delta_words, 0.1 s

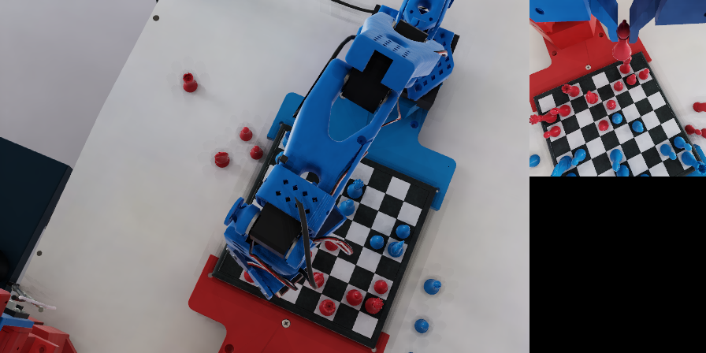R 8 609 74, 0 100 -2, -62 2 78, 5. Camera 725, 0 97 26, 100 0 0

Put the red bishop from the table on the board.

R right 6 down 25 near 8 ccw 1 close 5
